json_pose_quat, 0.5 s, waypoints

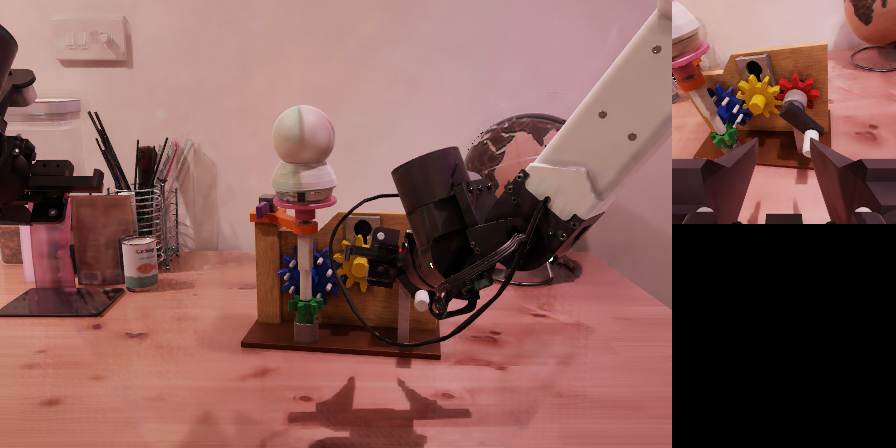R 316 -90 140, 92 13 -37, 6 -98 -18, 45. L 240 280 215, 82 0 -57, 0 100 0, 30. Camera -338 -16 350, 97 1 -23, 2 -100 0
{"right": {"position": [0.316, -0.090, 0.140], "rotation": [0.092, -0.828, 0.022, -0.552], "gripper": 0.045}, "left": {"position": [0.240, 0.280, 0.215], "rotation": [0.462, 0.001, 0.887, 0.002], "gripper": 0.030}}

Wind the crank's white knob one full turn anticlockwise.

{"right": {"position": [0.328, -0.109, 0.095], "rotation": [0.074, -0.806, 0.128, -0.574]}}
